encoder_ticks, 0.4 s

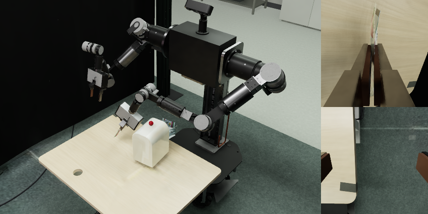R joints 133 -65 -88 -115 37 141 16, 407 -464 149, 25 3 -97, -1 -100 -3, 74. L joints -137 -117 165 -64 -40 71 -91, 462 -180 89, 7 -47 -88, 17 -86 48, 2. Camera 1504 1044 1321, -62 -55 -56, -67 75 0
3563,1311,1052,736,2474,3656,2235,74,491,719,3920,1325,1596,2861,1012,2

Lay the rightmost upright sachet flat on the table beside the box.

3563,1311,1052,736,2474,3656,2235,74,509,720,3930,1359,1600,2827,1030,0
